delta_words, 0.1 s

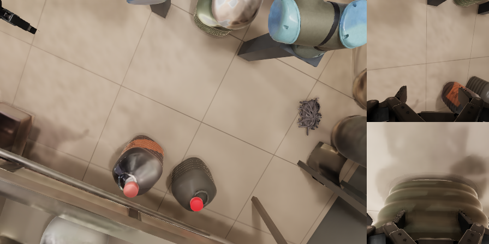R 326 1419 477, -29 78 -55, 92 6 -40, 88. L -523 894 150, 29 89 -34, 83 -42 -38, 87. Camera 1531, 4 97 -22, 100 -5 0

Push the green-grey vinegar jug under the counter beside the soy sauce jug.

R right 1 down 1 away 2 tipaway 0 open 1 L right 0 open 1
